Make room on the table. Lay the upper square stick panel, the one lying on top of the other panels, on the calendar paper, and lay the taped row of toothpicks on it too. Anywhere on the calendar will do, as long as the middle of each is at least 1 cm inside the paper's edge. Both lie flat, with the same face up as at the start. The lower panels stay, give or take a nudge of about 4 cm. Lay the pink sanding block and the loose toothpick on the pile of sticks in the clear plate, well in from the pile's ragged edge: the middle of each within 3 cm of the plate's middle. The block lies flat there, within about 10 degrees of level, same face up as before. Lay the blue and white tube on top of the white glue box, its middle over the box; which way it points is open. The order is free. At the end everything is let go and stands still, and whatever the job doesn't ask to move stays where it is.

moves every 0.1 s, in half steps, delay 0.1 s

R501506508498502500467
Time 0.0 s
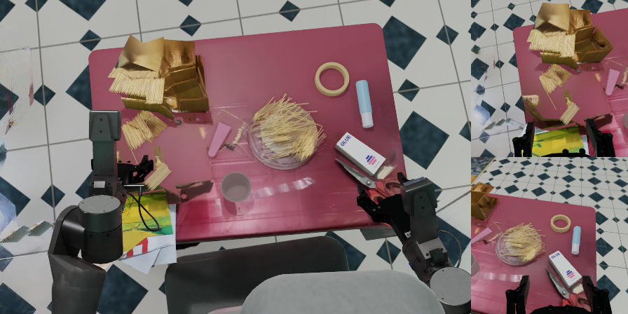C577 R566768297476557578595500530070e607696176 L449768308500582557600501499071e428720193

R502512516496502499467
R505526539490504497478
R509540556484506496495
R504522549492506497500
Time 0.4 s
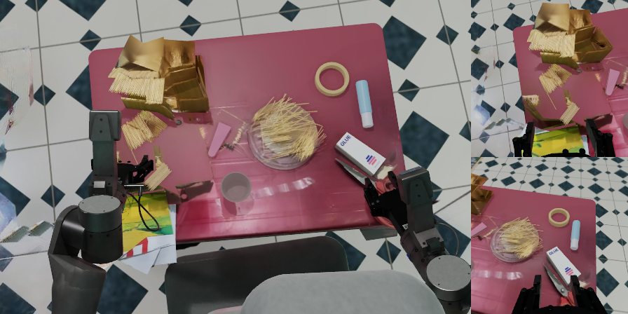C577 R567773301478563574596500528038e606701180 L449768308500582557600501499071e428720193

R504520549494506497500
R506536551486506496500
R508538564486506496500
R506534567488506498500
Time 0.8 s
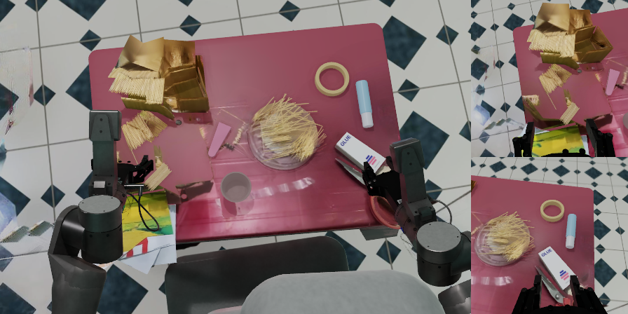C577 R569780310483570569597500524037e603712190 L449768308500582557600501499071e428720193

R508538567486508498500
R506536565486508496500
R506536567486508496500
R504538567486506498500
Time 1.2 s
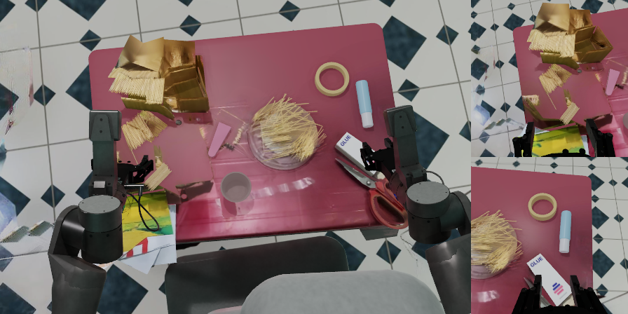C577 R571790323489579560598499519037e598723206 L449768308500582557600501499071e428720193

R506536567486506498500
R506536565486508498500
R504536563486508498500
R503532555488506498500
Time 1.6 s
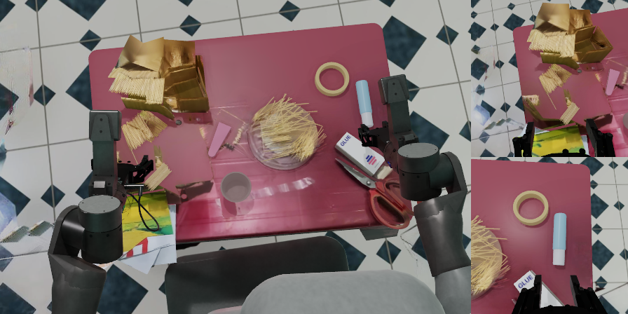C577 R573799334493586551599499514037e594728222 L449768308500582557600501499071e428720193

R503520541492504501500
R502518533494502501500
R500520528494502499500
R501518524494502499500
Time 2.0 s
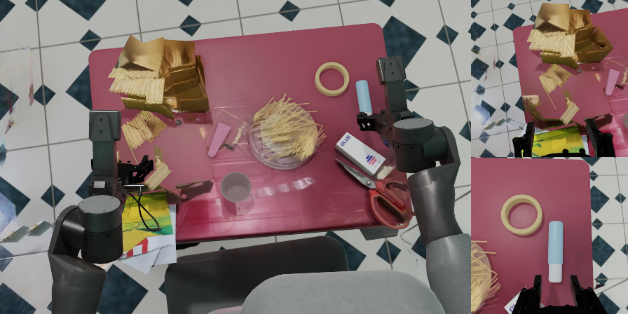C577 R573803340494588547599500512037e591730232 L449768308500582557600501499071e428720193

R499514520494502499500
R500510516
R498508514498502500500
R499506510
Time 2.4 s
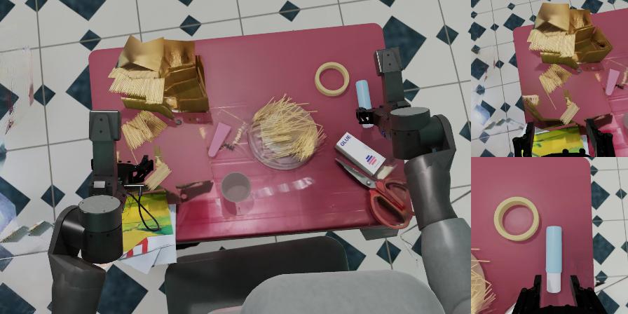C577 R574806344496590543599500510037e590729238 L449768308500582557600501499071e428720193

R499506510498502500500
R501508510e506496519
R501508510e508496519
R505506509498500500500
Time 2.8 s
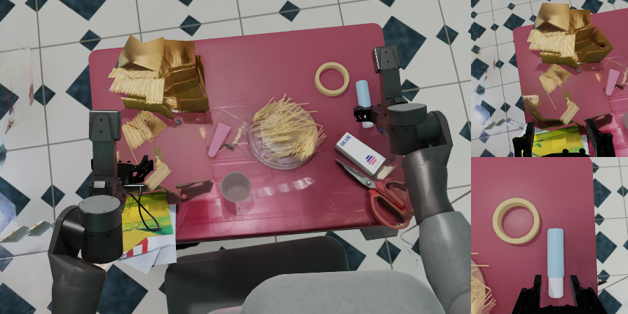C577 R573808345496590543600500509037e589729240 L449768308500582557600501499071e428720193

R503502506
R501498504
hold
hold
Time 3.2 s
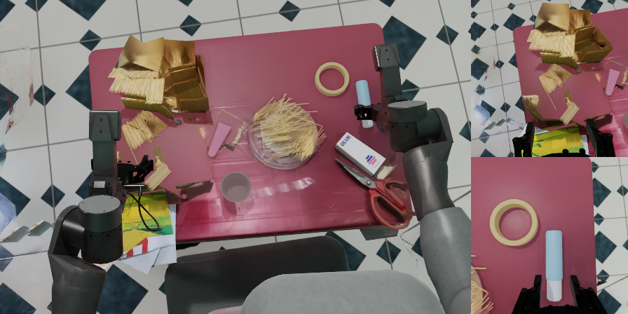C577 R574808346496591542600500509037e590729242 L449768308500582557600501499071e428720193

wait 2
R500504502
R499510504
R498514504500498498500
R498512504
R498510504
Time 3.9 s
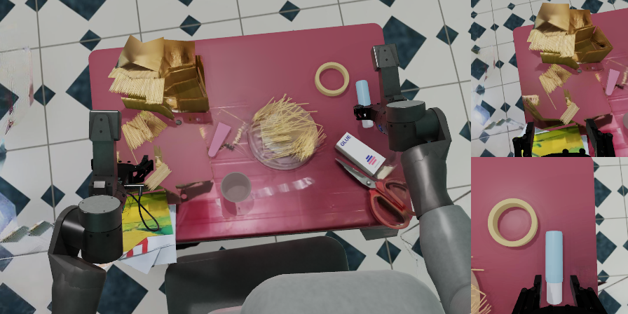C577 R573810346496591542600500510037e590729243 L449768308500582557600501499071e428720193

R499510506
R497512506
R497510506
R497510506
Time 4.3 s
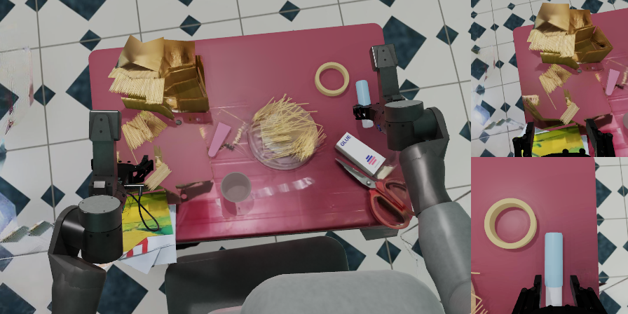C577 R574812347496591542599499510037e589729244 L449768308500582557600501499071e428720193

R495512505
R496512503
R496510503
R495510505
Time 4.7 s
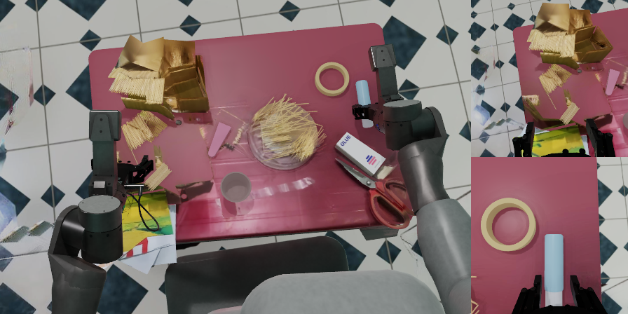C577 R574815348496591542599499510037e589728246 L449768308500582557600501499071e428720193

R495510505
R495512505
R495512505
R496506503
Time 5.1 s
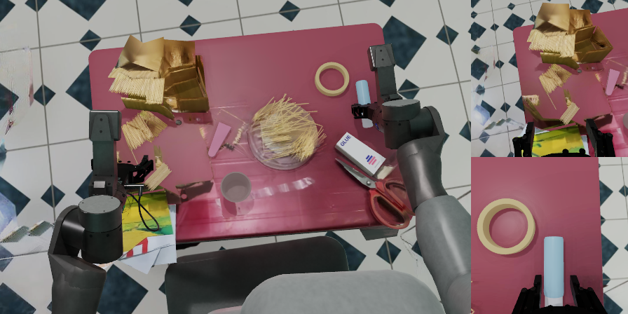C577 R574817349496591542599499510037e588728247 L449768308500582557600501499071e428720193

R496502501
R496500501
R496500501
R496500501
R496502499
hold
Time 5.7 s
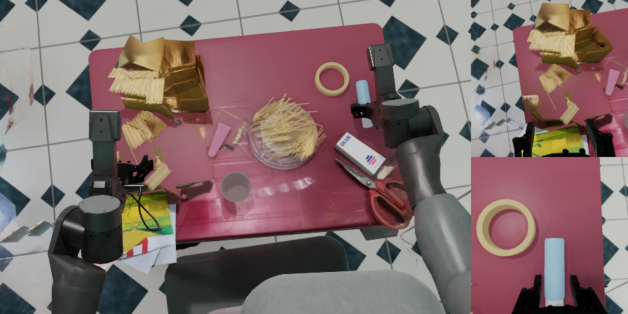C577 R573817349496591542599499510037e588728248 L449768308500582557600501499071e428720193

hold
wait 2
R500500500500500500478
R500500500500500500478
R500500500500500500487
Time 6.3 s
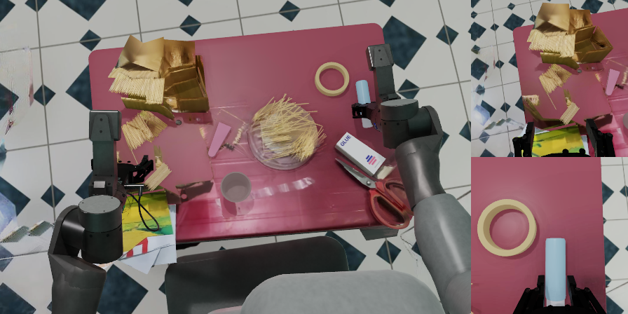C577 R573817349496591542599500510024e588728248 L449768308500582557600501499071e428720193

R500500500500500500493
R500500500500500500493
R500500500500500500493
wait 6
R500492500
R500484498
R499474492502494500490
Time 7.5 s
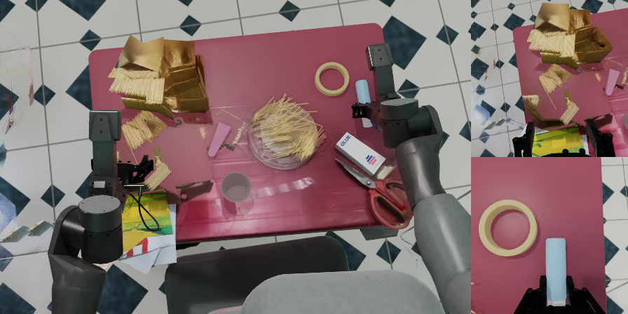C577 R572816350496591542599500511024e589728247 L449768308500582557600501499071e428720193

R502472482500488500490
R502474468500478500490
R501476460500472498490
R502482450498468498490
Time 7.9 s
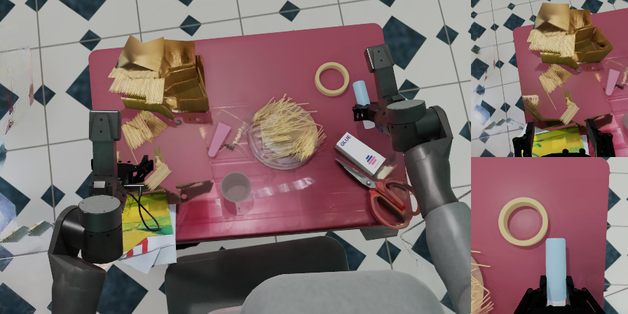C577 R571810344489590541597501525024e596727243 L449768308500582557600501499071e428720193

R500486450500464498490
R505488448501464496490
R503490446500464498490
R501490448500464498490
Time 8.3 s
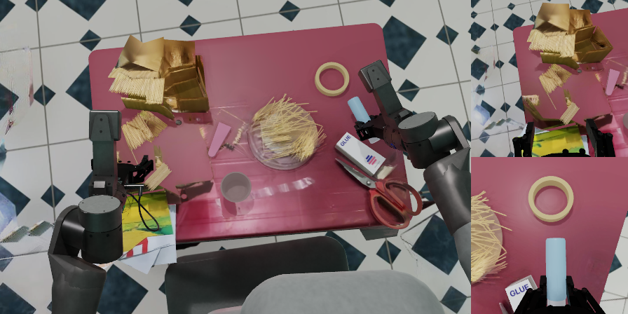C577 R569807335478590537587501549024e609723238 L449768308500582557600501499071e428720193

R502494450498466498490
R502496468498480498490
R506500472500482498490
R500500470500480498490
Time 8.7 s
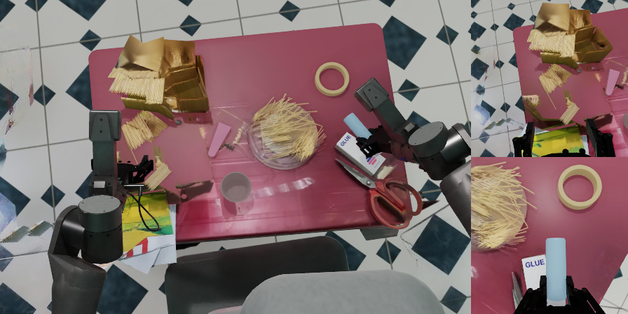C577 R569806328473590533578501562024e617719236 L449768308500582557600501499071e428720193

R504502470500482498490
R500500482500488500490
R504506486500492498490
R502508488500492498490
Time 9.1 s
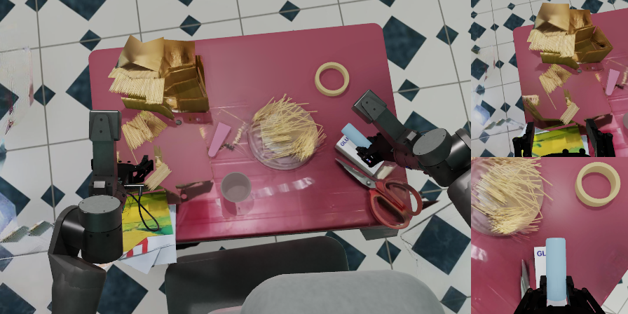C577 R569806323470590530571500571024e621716236 L449768308500582557600501499071e428720193

R502510486498492500490
R503510488500494500490
R505510495
R505514495
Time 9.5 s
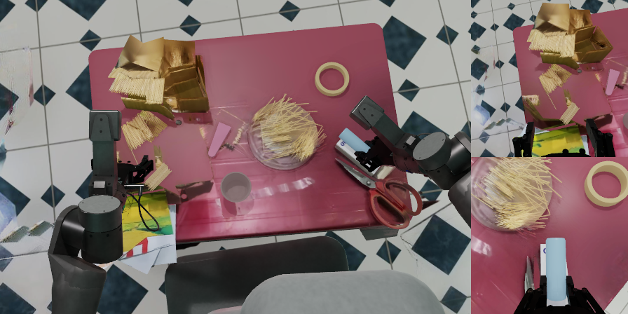C577 R568808321468590529567501574024e622715236 L449768308500582557600501499071e428720193

R506512497
R502506498
hold
hold
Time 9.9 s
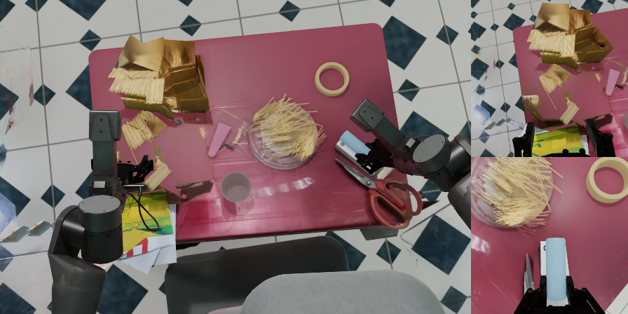C577 R568809321468590529567500574024e621715236 L449768308500582557600501499071e428720193

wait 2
R502500500500498500515
R500500500500498500515
R502498500498500500511
hold
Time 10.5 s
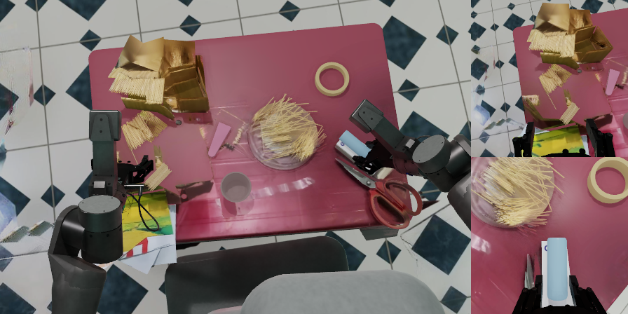C577 R568810321468590528567500574036e621715236 L449768308500582557600501499071e428720193

hold
hold
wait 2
R500492500 L500512502498496500460
R502482498 L499524506498492500460
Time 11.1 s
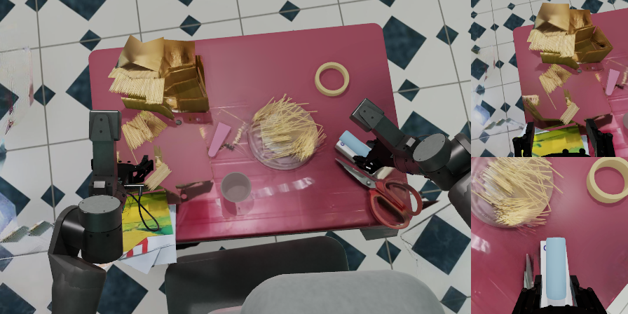C577 R569809321468591528567501574037e622715236 L449769308499582557600501499064e428720194

R507468493502506500500 L499546510494486499460e511512522
R512462485500512498500 L498564514492482499471e518518531
R510470483500510498500 L498554512494486499483
R514472482500514500500 L500556512494484497493
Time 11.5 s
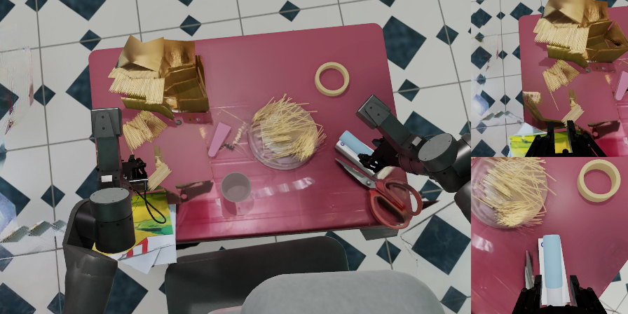C577 R570803320470591530571500570037e624714232 L448778310494584554600501509015e432723198

R523470477500522500500 L496564516492480499500
R524466473500524500500 L498572514490480499500e527518538
R511482479498514502500 L501544510496488498500e507508527
R508486481500512502500 L498544512496488499500
